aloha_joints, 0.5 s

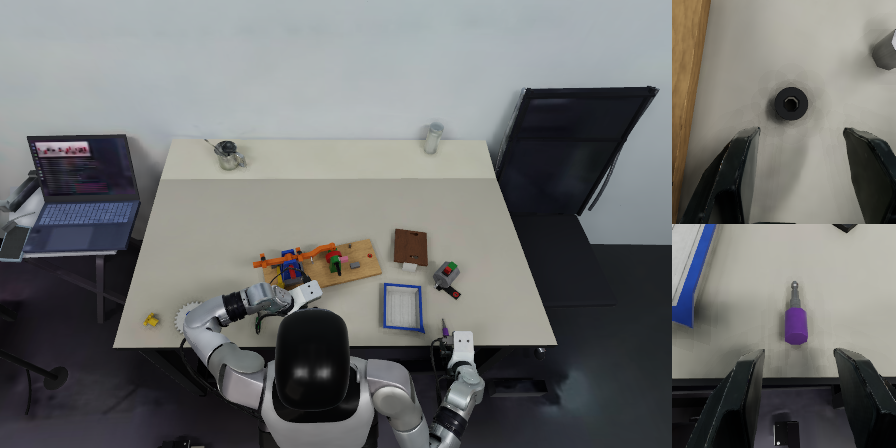R joints 28 -23 -42 -19 19 34 39, 163 -347 32, 79 -3 -61, -2 -100 2, 38. L joints -60 52 -57 -22 -69 62 -1, 245 32 40, 17 -47 -86, -93 -36 1, 44. Camera -180 -18 1068, 57 -2 -82, 0 -100 2
[-1.047, 0.908, -1.002, -0.381, -1.203, 1.089, -0.022, 0.55, 0.494, -0.402, -0.735, -0.324, 0.334, 0.599, 0.686, 0.47]

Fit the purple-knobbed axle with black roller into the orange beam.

[-1.027, 0.823, -1.078, -0.274, -1.082, 1.011, -0.047, 0.57, 0.395, -0.419, -0.662, -0.233, 0.290, 0.606, 0.645, 0.48]
